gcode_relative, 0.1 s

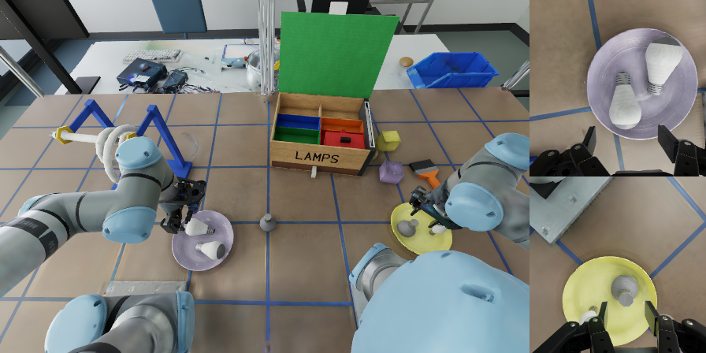R 280 -447 107, 0 0 -100, 70 71 0, 50. L 285 253 101, 0 0 -100, -99 15 0, 76. Camera 1 -5 750, 55 3 -83, 1 -100 -2

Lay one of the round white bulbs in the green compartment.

T1 G91 G1 X0.0 Y0.0 Z0.0 A0.0 B0.0 C0.0 S50.1
T2 G91 G1 X0.6 Y-0.2 Z0.1 A0.0 B0.0 C0.0 S75.9
